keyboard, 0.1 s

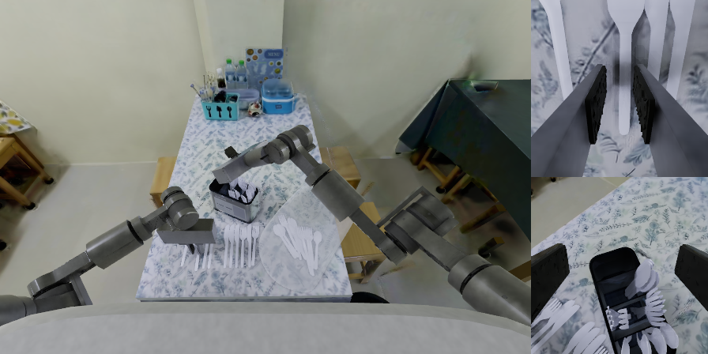R -130 618 581, -51 70 50, 71 1 70, 79. L -240 843 391, -1 100 0, 100 1 1, 19. Base. Head 0 49. Camera 868, 0 76 66, 100 0 0

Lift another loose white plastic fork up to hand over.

L> f2 s1 x1
